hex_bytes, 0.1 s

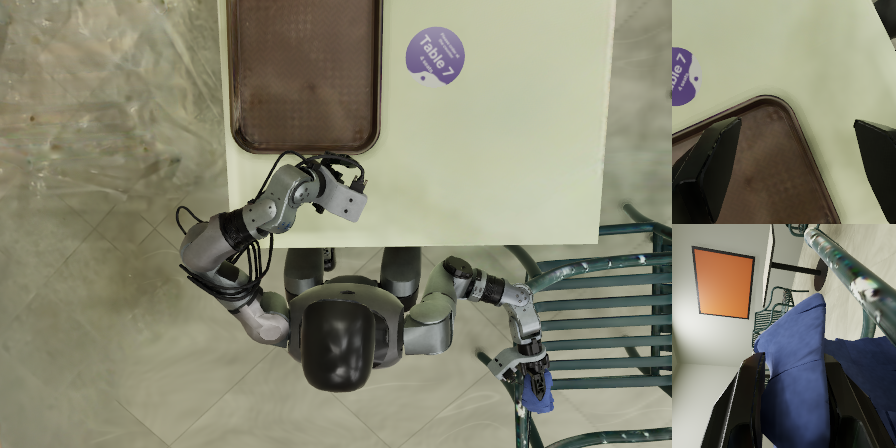R 385 1228 -657, 23 9 -97, -18 98 5, 22. L -19 1107 -187, 49 87 -11, -42 12 -90, 65. Camera 1361, -3 97 -23, 100 3 0

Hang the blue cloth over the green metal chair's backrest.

7FC7FD7FE8087FD7FDFFF80080080080080080030C
